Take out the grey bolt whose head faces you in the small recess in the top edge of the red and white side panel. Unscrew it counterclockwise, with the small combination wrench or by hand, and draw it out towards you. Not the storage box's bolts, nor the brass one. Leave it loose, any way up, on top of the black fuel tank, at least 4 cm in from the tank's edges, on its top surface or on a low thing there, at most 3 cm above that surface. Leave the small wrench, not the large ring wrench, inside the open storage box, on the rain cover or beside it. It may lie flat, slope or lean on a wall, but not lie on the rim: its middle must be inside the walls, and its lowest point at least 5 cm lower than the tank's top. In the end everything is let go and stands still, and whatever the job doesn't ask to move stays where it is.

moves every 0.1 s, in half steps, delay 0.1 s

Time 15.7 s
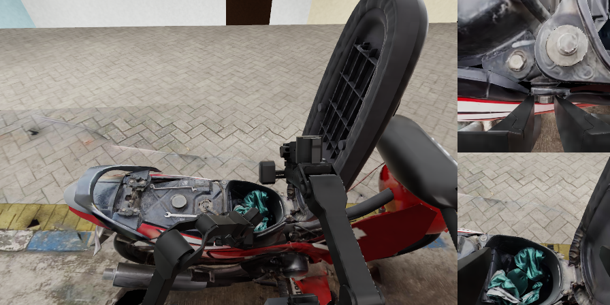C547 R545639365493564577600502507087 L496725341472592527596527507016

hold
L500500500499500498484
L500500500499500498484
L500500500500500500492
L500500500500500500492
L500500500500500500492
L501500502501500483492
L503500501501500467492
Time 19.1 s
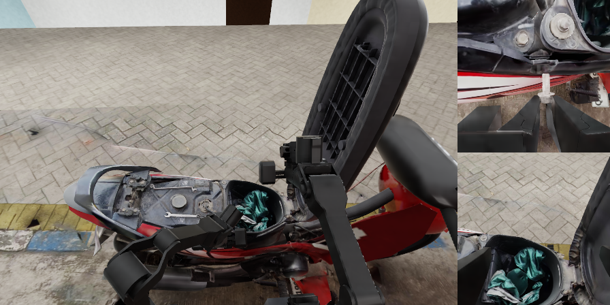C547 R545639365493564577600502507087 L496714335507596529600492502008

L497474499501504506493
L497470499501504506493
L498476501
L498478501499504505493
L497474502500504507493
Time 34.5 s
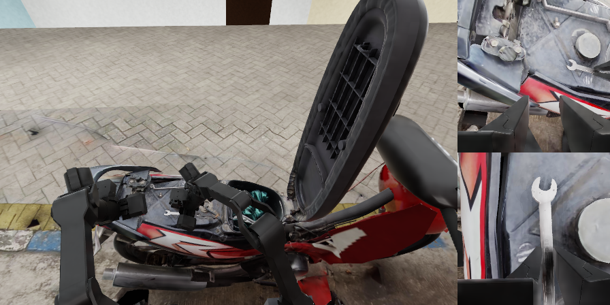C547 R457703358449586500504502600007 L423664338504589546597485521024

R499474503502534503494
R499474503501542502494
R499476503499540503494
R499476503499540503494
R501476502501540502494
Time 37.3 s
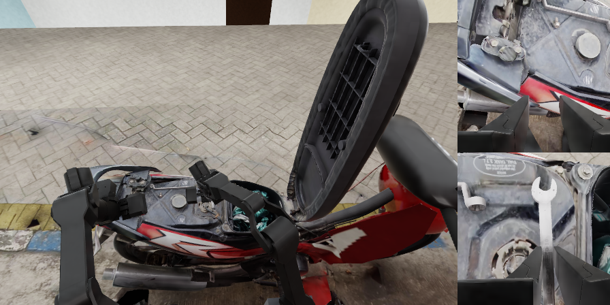C547 R490702379496589546600502504007 L423664338504589546597485521024

R663554536497580499494
R644546519499570498494
R609534507501554497494
R566520501502532499494
R525508499500512500494
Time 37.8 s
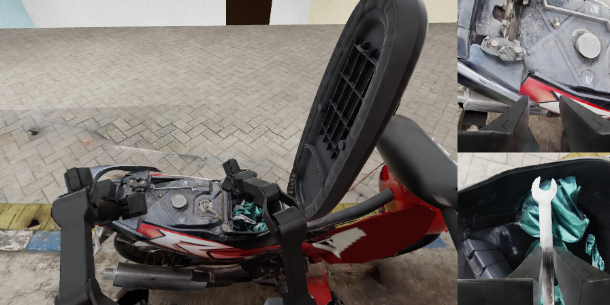C547 R524713386524589539585501447007 L423664338504589546597485521024

R504502500
hold
hold
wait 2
R500508500495500503494
R499516498489500509494
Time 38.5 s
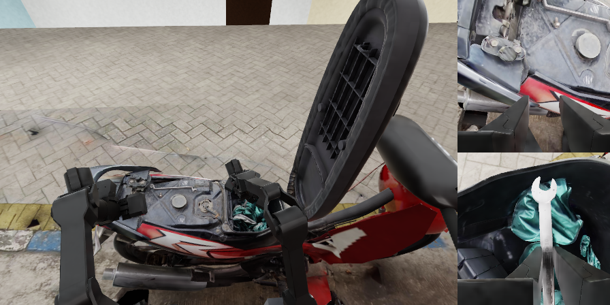C547 R526714386525589538584501445007 L423664338504589546597485521024

R501522497482500513494
R501524497479500512494
R501520497483500510494
R499518498485500509494
R499516498486500511494
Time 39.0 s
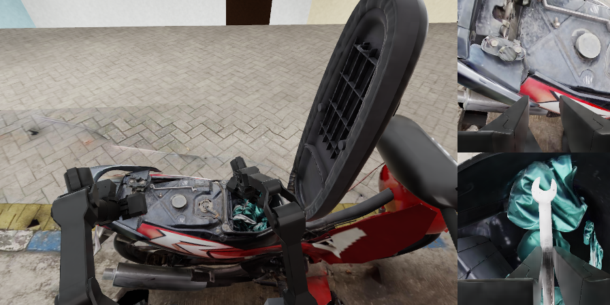C547 R526719385516595525583501444007 L423664338504589546597485521024

R500516496485500509494
R502512499488500507494
R499512498490500506494
R500512500492500507494
R499512498491500505494
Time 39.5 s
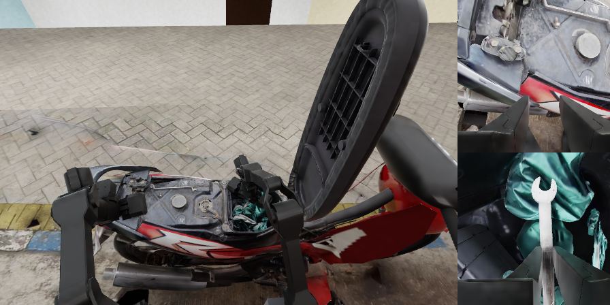C547 R526723385509599514583501444007 L423664338504589546597485521024

R499512498491500505494
R499510498491498505494
R502508499493498504494
R500506500
R500508500
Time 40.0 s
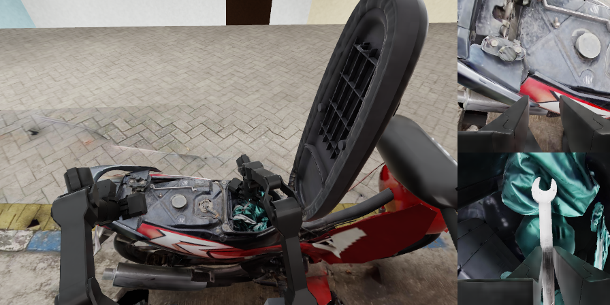C547 R526725385505600508583501445007 L423664338504589546597485521024

R501512497
R501512497498500501494
R501510497
R500510500
R500510500
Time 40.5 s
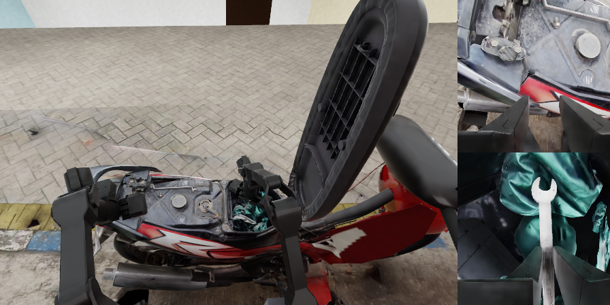C547 R526727384504600508583501445007 L423664338504589546597485521024

R500510500
R502508499
R502506496
R502504496
R502504496
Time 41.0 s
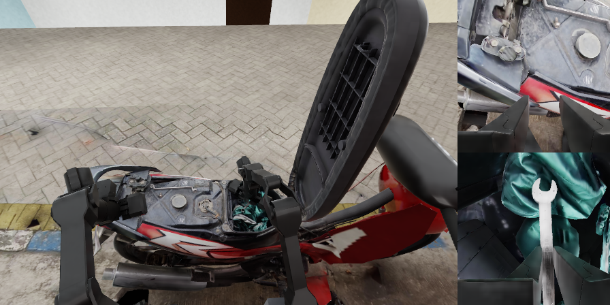C547 R526728385504600508583501445007 L423664338504589546597485521024

R502504496
R501502497
R501504497
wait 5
R499502498498500501518
R499502498498500501518
R500500500500502500516
R499494503
R500494504
hold
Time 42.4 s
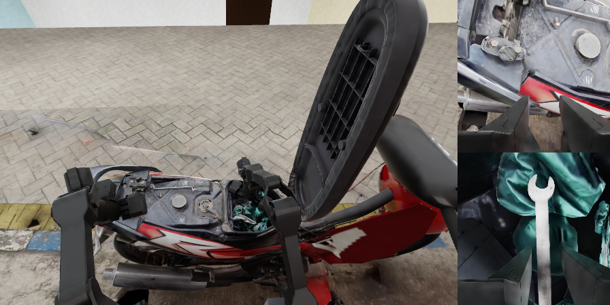C547 R526729384504600507583500444023 L423664338504589546597485521024

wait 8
R497488499502496499500
R495460496506488499500
R492424486510478497500
R491392477516468495500
R491376466519462493500
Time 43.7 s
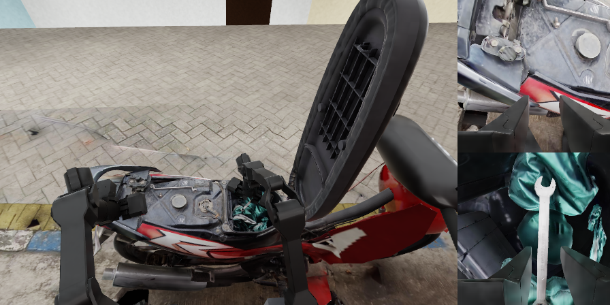C547 R525718383504599513588503453023 L423664338504589546597485521024

R495376456520460490500
R500386449520462490500
R503402450520468490500
R502428457515474491500
R503458473509484495500
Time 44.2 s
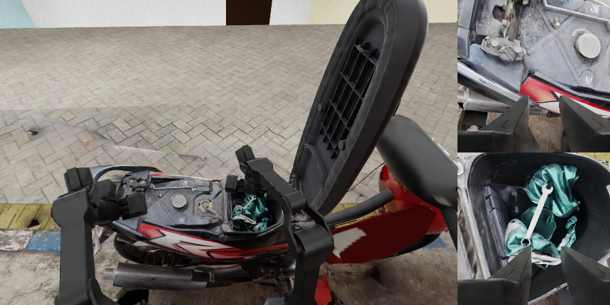C547 R524689372503595531599502483023 L423664338504589546597485521024

R502484487503494498500
R502498496
hold
hold
hold
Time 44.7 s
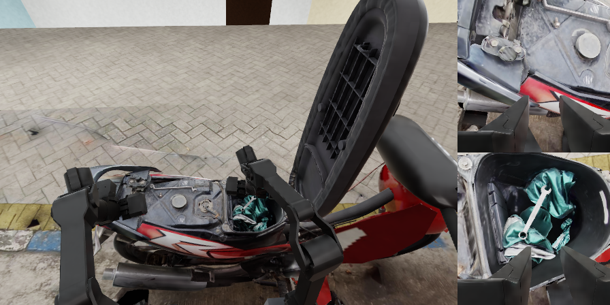C547 R524686370503594534599501489023 L423664338504589546597485521024

hold
hold
hold
hold
hold
